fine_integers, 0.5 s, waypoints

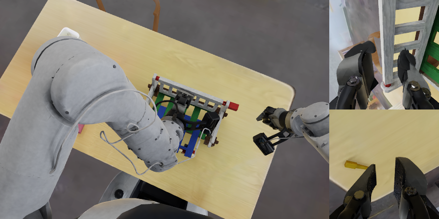R 498 -221 100, 13 32 -94, 37 86 34, 21. L 436 68 180, 81 0 -59, -59 0 -81, 25. Camera 204 42 920, 22 9 -97, 39 -92 0
49836,-22121,9973,6050,29682,5254,2094,43573,6787,18007,-16570,16500,-8431,2482

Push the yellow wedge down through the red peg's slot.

51271,-27675,6271,-4438,27106,2615,2200,43569,6792,18003,-16576,16501,-8417,2464
